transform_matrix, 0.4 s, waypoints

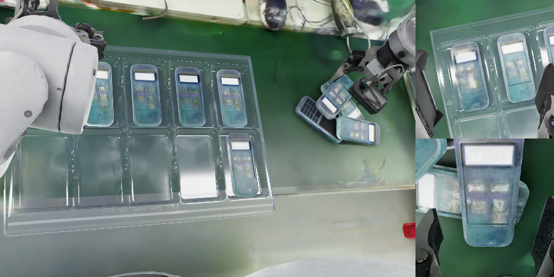R 469 -406 58, -12 13 -99, 75 67 0, 75. L 464 182 206, 67 -12 -73, -18 -98 0, 77. Camera 146 190 704, 29 -35 -89, -11 -94 33
right matrix: -0.655 0.746 -0.116 0.469 0.736 0.666 0.125 -0.406 0.171 -0.003 -0.985 0.058; gripper: 0.075
left matrix: 0.721 -0.177 0.670 0.464 -0.128 -0.984 -0.123 0.182 0.681 0.002 -0.732 0.206; gripper: 0.077

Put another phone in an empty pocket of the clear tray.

right matrix: -0.660 0.747 -0.080 0.468 0.742 0.665 0.084 -0.406 0.116 -0.004 -0.993 0.027; gripper: 0.076
left matrix: 0.721 -0.178 0.670 0.464 -0.129 -0.984 -0.122 0.182 0.681 0.001 -0.732 0.206; gripper: 0.076
